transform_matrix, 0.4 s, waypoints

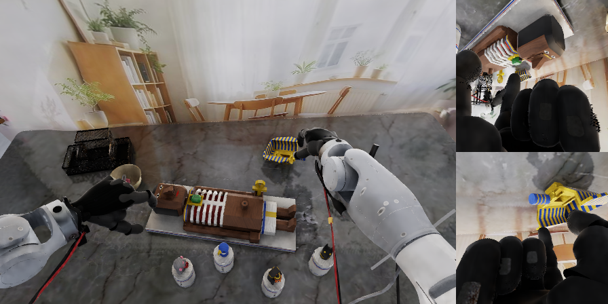R 645 -233 87, 30 57 -77, -89 46 -1, 34, tips -18 -129 217, -4 -164 201, -6 -114 116, 1 -118 100, 4 -112 83. L 395 182 151, -13 -56 -82, 94 -34 8, 43, tips -24 141 199, -14 189 192, -14 134 98, -5 130 90, 3 129 80. Camera 93 -19 711, 66 1 -75, -1 -100 -2
right matrix: -0.347 -0.890 0.295 0.645 -0.686 0.456 0.567 -0.233 -0.639 -0.005 -0.769 0.087; gripper: 0.034; thumb: -0.018 -0.129 0.217; index: -0.004 -0.164 0.201; middle: -0.006 -0.114 0.116; ring: 0.001 -0.118 0.100; little: 0.004 -0.112 0.083
left matrix: 0.322 0.937 -0.132 0.395 0.754 -0.338 -0.563 0.182 -0.573 0.082 -0.816 0.151; gripper: 0.043; thumb: -0.024 0.141 0.199; index: -0.014 0.189 0.192; middle: -0.014 0.134 0.098; ring: -0.005 0.130 0.090; little: 0.003 0.129 0.080

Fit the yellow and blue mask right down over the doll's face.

right matrix: -0.355 -0.883 0.306 0.654 -0.670 0.469 0.576 -0.247 -0.652 -0.001 -0.758 0.085; gripper: 0.037
left matrix: 0.323 0.937 -0.133 0.395 0.754 -0.339 -0.563 0.182 -0.572 0.082 -0.816 0.151; gripper: 0.042
